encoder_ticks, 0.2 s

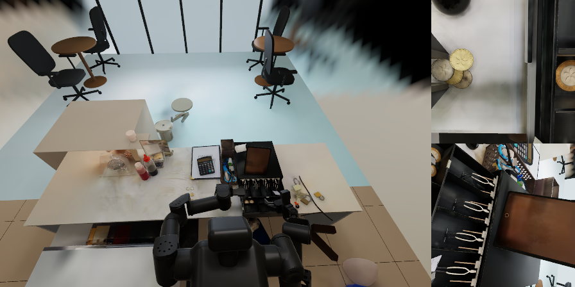R joints 21 -12 -27 -153 -1 70 41, 366 -321 162, 81 23 -55, 28 -96 1, 107. L joints -56 9 -83 -93 -21 81 -78, 384 -40 15, -7 -8 -99, -100 -1 7, 29. Camera -89 47 1243, 64 -2 -77, -4 -100 0
2289,1908,1739,311,2036,2841,2513,107,1406,2155,1107,995,1807,2966,1156,29

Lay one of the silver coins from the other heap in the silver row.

2289,1908,1739,311,2036,2841,2513,107,1408,2154,1107,997,1807,2965,1158,20
